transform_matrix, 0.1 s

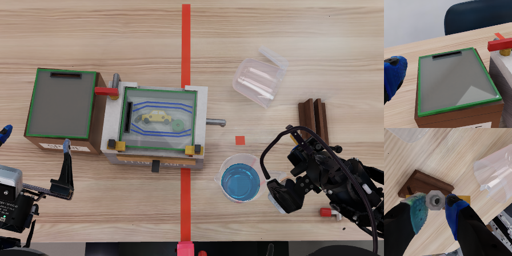R 233 -212 116, 46 12 -88, 66 62 43, 15. L 246 239 200, 97 -24 -1, -24 -96 -11, 91. Camera 44 -13 896, 29 0 -96, -1 -100 0
right matrix: -0.598 0.655 0.461 0.233 0.774 0.621 0.122 -0.212 -0.206 0.430 -0.879 0.116; gripper: 0.015
left matrix: -0.013 -0.239 0.971 0.246 -0.115 -0.964 -0.239 0.239 0.993 -0.114 -0.014 0.200; gripper: 0.091

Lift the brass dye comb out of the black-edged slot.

right matrix: -0.636 0.613 0.468 0.221 0.713 0.699 0.053 -0.239 -0.295 0.368 -0.882 0.099; gripper: 0.000
left matrix: -0.013 -0.239 0.971 0.246 -0.114 -0.964 -0.239 0.239 0.993 -0.114 -0.015 0.200; gripper: 0.090
